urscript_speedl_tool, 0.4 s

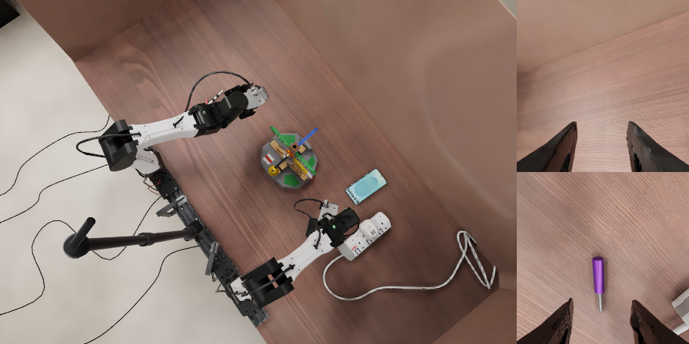R 209 1338 -3, 2 100 5, 97 -1 -26, 40. L -16 1198 447, 51 54 68, 51 44 -74, 38. Camera 1406, 0 99 15, 100 0 0

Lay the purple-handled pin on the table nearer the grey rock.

speedl(in_tool([-0.003, -0.002, 0.004, 0.01, -0.03, -0.02]), a=5) # right
rq_move(148) # right
speedl(in_tool([-0.073, -0.030, 0.059, -0.09, -0.40, -0.04]), a=5) # left
rq_move(156) # left
